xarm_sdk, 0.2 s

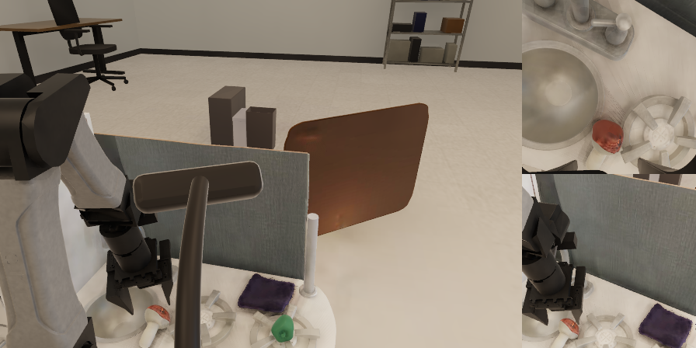R 258 48 74, 29 0 -96, 45 -88 13, 68. Camera -190 -291 616, 86 23 -45, 25 -97 0
arm.set_servo_cartesian([258.3, 48.5, 73.6, 172.0, -15.0, 29.1])
arm.set_gripper_position(781)

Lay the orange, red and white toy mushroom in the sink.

arm.set_servo_cartesian([271.9, 50.1, 47.7, 171.0, -16.5, 25.2])
arm.set_gripper_position(769)
